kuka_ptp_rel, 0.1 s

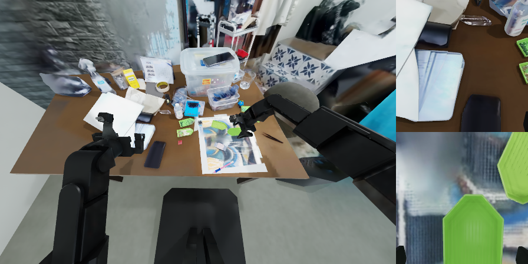R joints -45 31 57 -60 -16 70 30, 552 -188 35, -5 34 -94, 99 11 -1, 82. L joints -18 -13 12 132 17 0 -65, 421 281 202, 77 1 -64, 0 -100 -1, 99. Torso joints 36. Base. Camera 219 23 590, 50 0 -87, 2 -100 0

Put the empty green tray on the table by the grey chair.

R: PTP_REL {A1 0.00, A2 -0.28, A3 0.12, A4 0.32, A5 0.89, A6 -0.30, A7 -0.92}
R: GRIP(83.2)
